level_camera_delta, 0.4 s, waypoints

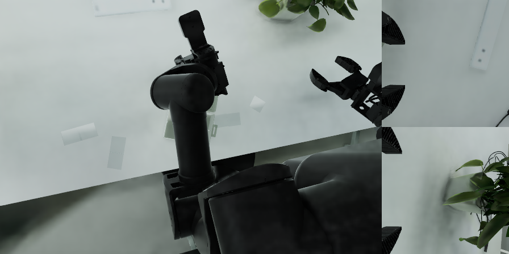R 606 769 245, -36 59 72, 89 1 45, 105. L 132 735 237, -2 90 44, 91 -17 38, 64. Camera 857, 17 98 2, 99 -17 0

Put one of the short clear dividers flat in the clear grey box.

L644552429462468480500
